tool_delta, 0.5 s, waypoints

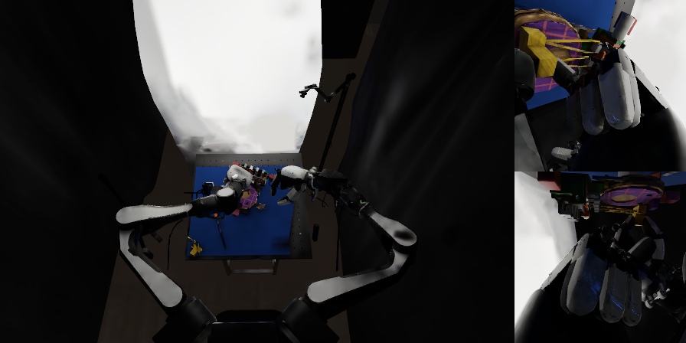R 74 1039 535, -82 19 -55, 54 -7 -84, 27, tips 47 100 66, 49 47 72, 27 75 4, 40 74 -11, 54 71 -26. L -85 1084 567, 24 96 -17, 34 8 94, 17, tips 31 -96 70, 28 -55 72, 13 -73 13, 26 -76 -3, 41 -77 -14. Camera 1206, 0 85 53, 100 0 0

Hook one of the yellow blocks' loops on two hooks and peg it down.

R500500500500500500504t500499500i500501500 L500500500500500501483t500500500i500500500m500500500
